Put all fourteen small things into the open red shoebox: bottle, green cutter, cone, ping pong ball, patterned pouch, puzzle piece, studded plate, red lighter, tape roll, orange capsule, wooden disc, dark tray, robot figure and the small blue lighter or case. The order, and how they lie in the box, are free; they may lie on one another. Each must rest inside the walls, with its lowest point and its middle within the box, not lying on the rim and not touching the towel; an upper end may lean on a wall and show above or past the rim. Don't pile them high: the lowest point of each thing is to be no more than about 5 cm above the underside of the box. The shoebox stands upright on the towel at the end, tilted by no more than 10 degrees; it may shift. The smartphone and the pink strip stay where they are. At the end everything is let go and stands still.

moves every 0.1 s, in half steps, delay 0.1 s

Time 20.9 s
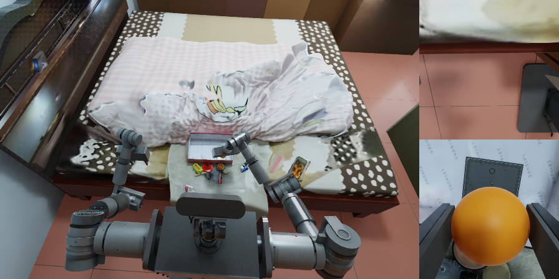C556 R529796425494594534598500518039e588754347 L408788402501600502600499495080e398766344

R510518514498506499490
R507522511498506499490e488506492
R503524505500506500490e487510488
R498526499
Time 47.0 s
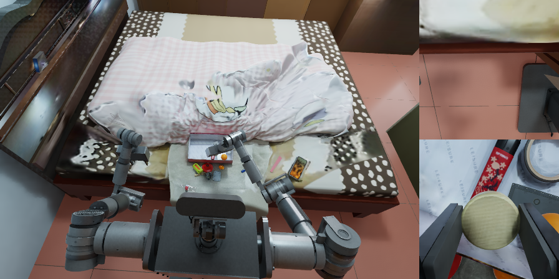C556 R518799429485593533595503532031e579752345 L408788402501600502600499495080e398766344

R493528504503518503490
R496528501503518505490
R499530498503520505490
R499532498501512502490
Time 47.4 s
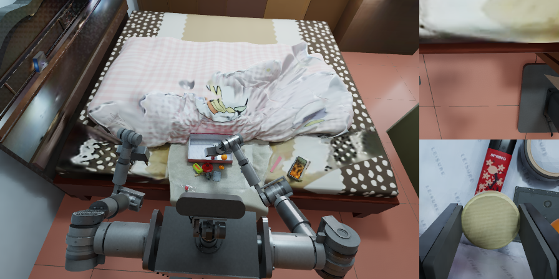C556 R517804430487592538598506517031e577754343 L408788402501600502600499495080e398766344

R499530498e509506498
R501516498500500500514e513500506
R504504501501500498510
R502474501
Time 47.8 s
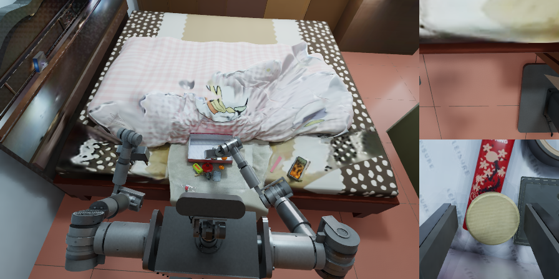C556 R516808429488592539599507515040e577756342 L408788402501600502600499495080e398766344

R502448499
R515426477489504497507
R530414457476508491507
R536420450472508487500
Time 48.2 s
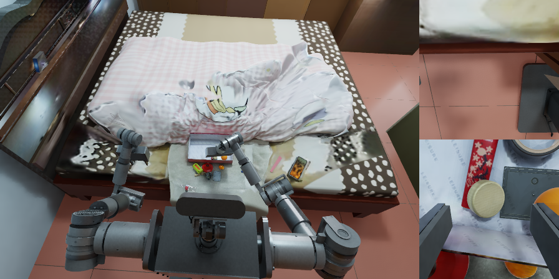C556 R520798425493595532599504512046e577752345 L408788402501600502600499495080e398766344

R538434443472508487500
R521464467485504493500
R501486496
hold
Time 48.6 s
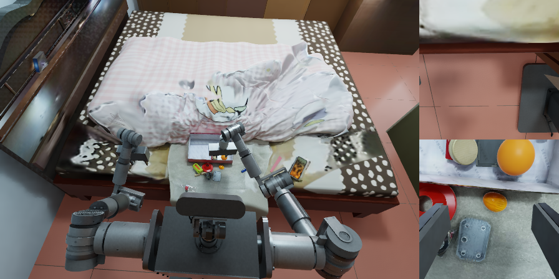C556 R526787416500598518600499508047e576745350 L408788402501600502600499495080e398766344

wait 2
R502512501500506500500e503506497
R503544497500518500500e506520487
R507578490500528500500e507534477
R512596483498534499500e509540471
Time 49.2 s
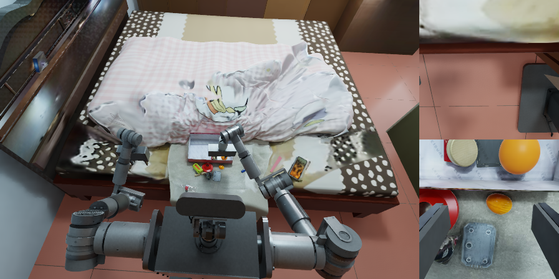C556 R525793416500598518600500498047e576747348 L408788402501600502600499495080e398766344

R511590478498532499500e508536473
R507562483500520500500e506526479
R505528491500506500500e503512490
R503508497
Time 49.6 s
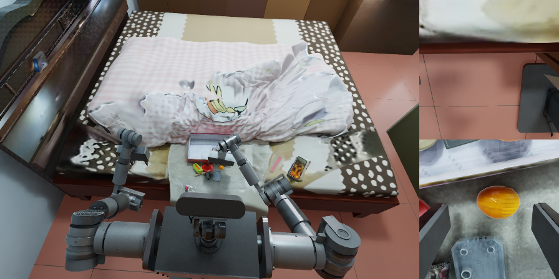C556 R527808413503598517598500480047e577753344 L408788402501600502600499495080e398766344

hold
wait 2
R503510503498494499500
R507520504498486499500
R507524504500484500500
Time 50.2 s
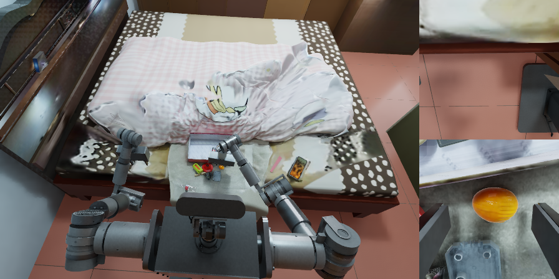C556 R527809413503598517599500483047e578754344 L408788402501600502600499495080e398766344

R508526502500484500500
R504528499500490500500
R502528499
R501516498498500499472
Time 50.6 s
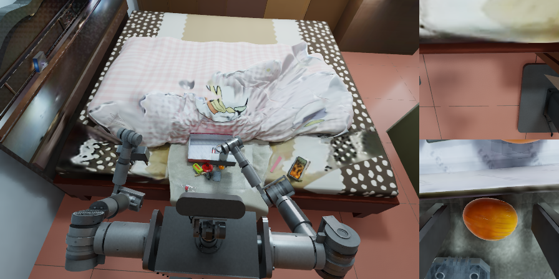C556 R528814414501598518600500492047e580755343 L408788402501600502600499495080e398766344

R501506498498500499472
R500500500500500500488
R500500500500500500488
R500500500500500500488
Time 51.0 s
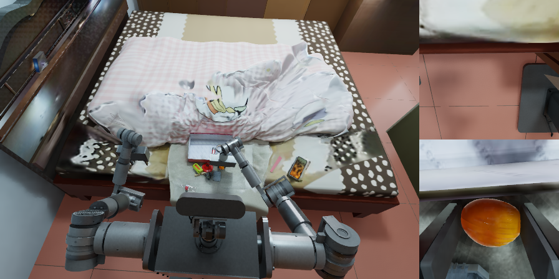C556 R528816414501599517600500492032e580756343 L408788402501600502600499495080e398766344

hold
R500476500
R500454500
R498424506515492505490
R497404510529484509490
R504406522533482510490
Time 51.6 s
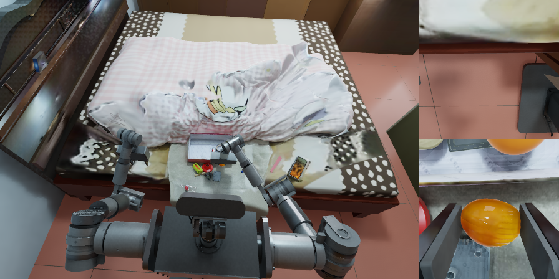C556 R528804414499597524600502496032e582756343 L408788402501600502600499495080e398766344

R506410535534484510490e553508506
R509428553534484510490e554506508
R513444569533482510490
R513472541517492505490
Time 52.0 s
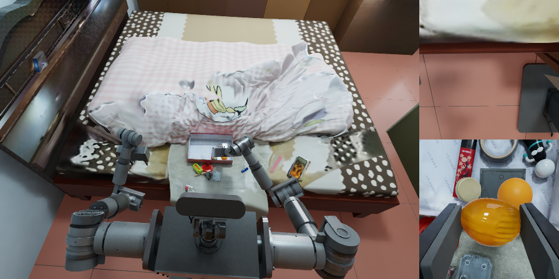C556 R528786423486588546599509511032e592758344 L408788402501600502600499495080e398766344

R509494511
hold
hold
R498504506e500500500
R496514526499502502490e494494505
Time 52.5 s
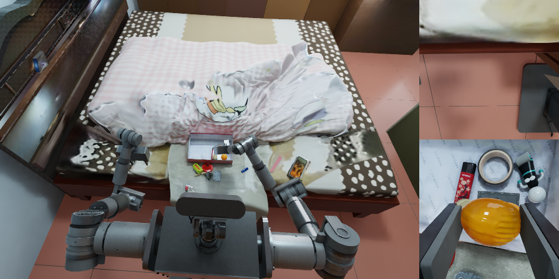C556 R529785427484585550599510514032e595758344 L408788402501600502600499495080e398766344

R497526551497504503490e488486511
R499538566497504503490e483480516
R501546573497506503490e480478517
R505552573497508503490e478476518
